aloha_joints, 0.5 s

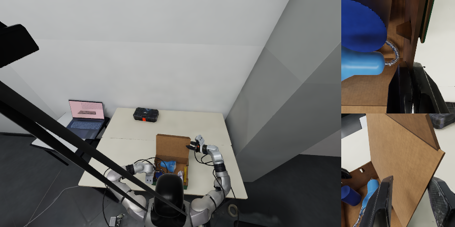R joints -68 -61 27 19 59 44 53, 390 -117 237, 42 84 -36, 83 -51 -21, 36. L joints -89 75 -86 -27 34 -22 -59, 269 125 91, 35 -3 -94, 7 100 0, 2. Camera -79 -15 1034, 69 4 -72, 5 -100 0
[-1.547, 1.306, -1.506, -0.465, 0.600, -0.386, -1.028, 0.03, -1.190, -1.070, 0.480, 0.338, 1.027, 0.767, 0.927, 0.44]

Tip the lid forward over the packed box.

[-1.545, 1.305, -1.508, -0.470, 0.597, -0.387, -1.031, 0.00, -0.972, -1.139, 0.401, 0.181, 0.944, 0.306, 1.172, 0.43]
